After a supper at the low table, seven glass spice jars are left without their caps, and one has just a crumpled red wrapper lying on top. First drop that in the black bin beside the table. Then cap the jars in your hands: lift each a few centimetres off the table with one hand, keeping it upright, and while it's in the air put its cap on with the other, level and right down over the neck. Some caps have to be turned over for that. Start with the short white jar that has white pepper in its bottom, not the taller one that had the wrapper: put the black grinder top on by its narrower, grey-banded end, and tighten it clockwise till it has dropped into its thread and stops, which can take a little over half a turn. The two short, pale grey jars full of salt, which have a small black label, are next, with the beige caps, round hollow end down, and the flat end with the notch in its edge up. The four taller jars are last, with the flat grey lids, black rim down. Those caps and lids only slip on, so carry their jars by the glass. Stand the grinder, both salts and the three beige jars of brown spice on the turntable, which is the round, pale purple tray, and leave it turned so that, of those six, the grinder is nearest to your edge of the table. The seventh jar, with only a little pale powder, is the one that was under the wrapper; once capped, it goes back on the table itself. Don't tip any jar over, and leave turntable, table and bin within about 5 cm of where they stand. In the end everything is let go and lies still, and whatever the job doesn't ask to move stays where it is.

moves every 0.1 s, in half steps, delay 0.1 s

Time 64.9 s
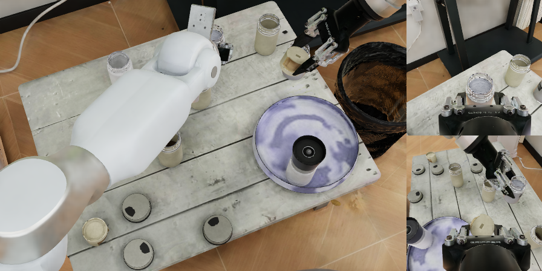C563 R543698392439579491485500599046e646616335 L511714415518573566596501473054e452632289

L531498461500526500490
L527502459500520500490
L536502459500518500490
L539502457502518501490
L536502459502518501490
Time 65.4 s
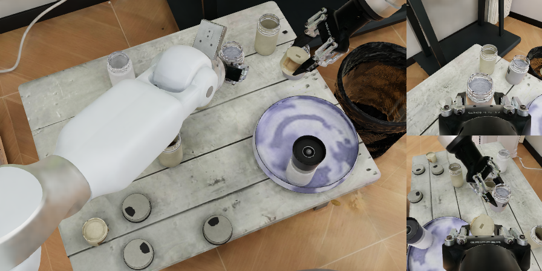C563 R543698392439579491485500599046e646616335 L519716404530574561589501455054e447629286

L534504460500518500490e491480496
L522498479501512498490e497478501
L516496483502508501490
L516498483502508501490
L517498485503508499490
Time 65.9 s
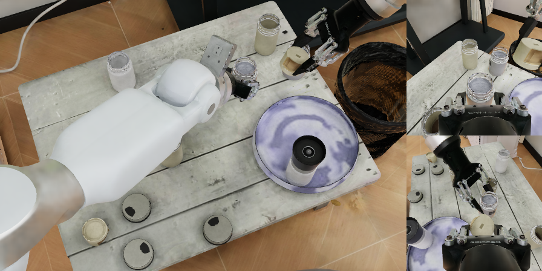C563 R543698392439579491485500599046e646616335 L525717397536574557584501446054e445627285

L511496489503506499490
L511496489502506501490
L513496488500506500490
L512494492500506500490
L509496493
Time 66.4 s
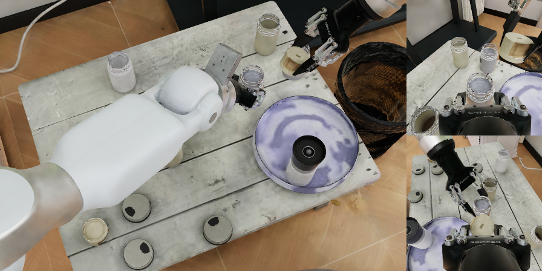C563 R543698392439579491485500599046e646616335 L528718393539574555581501442054e445626284

L507496494502504501490
L507496492e499486502
L507496494501504498490e499484502
L505494498
L504494502
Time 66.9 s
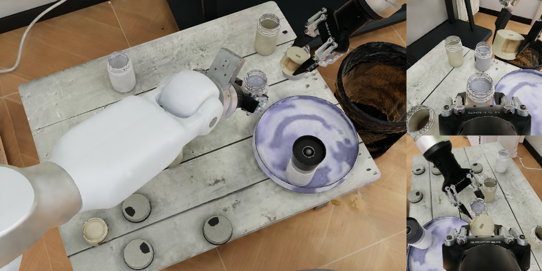C563 R543698392439579491485500599046e646616335 L530719391541574553579500439054e445624284

L502492505
L502492505
L502492505
L503494503
L501496503
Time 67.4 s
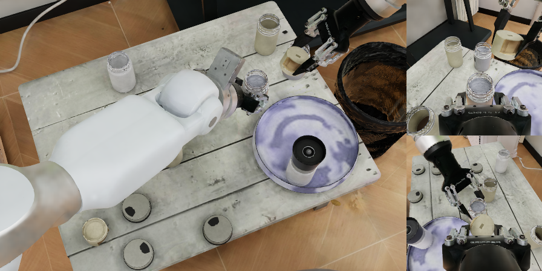C563 R543698392439579491485500599046e646616335 L530718391541574554579500439054e445624284

L501496503
hold
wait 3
R481502494499500502490
R461506491498500504490
R448508485498500504490
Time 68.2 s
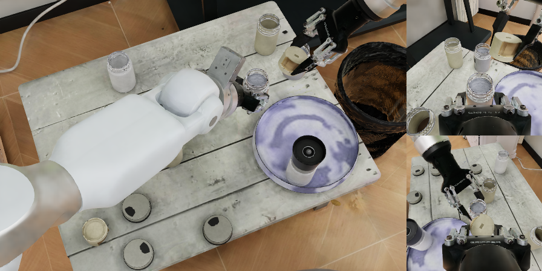C563 R542699392439578491485500599046e645616335 L530718391541573554579501439054e445624284

R448506485498500504490
R448506485498498504490
R450506486498498506490
R467510491
R489514500
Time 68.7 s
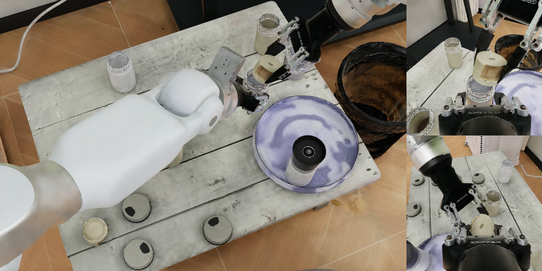C563 R530701389436576489485501599046e641618338 L530718391541573554579501439054e445624284

R495512502
R491508501
R487506499
R487504499
R488504497e497512501
